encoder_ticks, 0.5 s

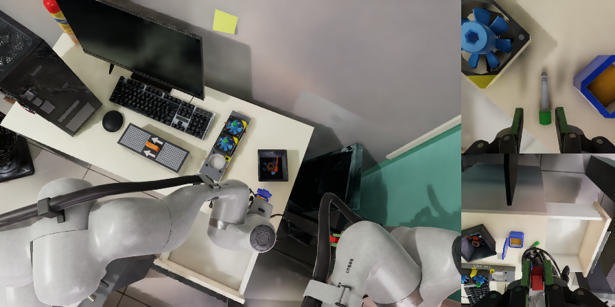R joints -13 -16 -4 -129 13 107 61, 433 -376 326, -4 25 -97, -98 -17 0, 12. L joints -41 31 -11 -115 30 139 -122, 396 -131 37, 15 18 -97, 76 -65 0, 34. Camera 294 -122 1147, 26 13 -96, 47 -88 1
1903,1870,2007,576,2196,3265,2745,12,1586,2399,1925,741,2385,3628,666,34

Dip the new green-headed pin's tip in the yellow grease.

1903,1870,2007,576,2196,3265,2745,0,1297,2580,2055,981,2590,3235,436,34
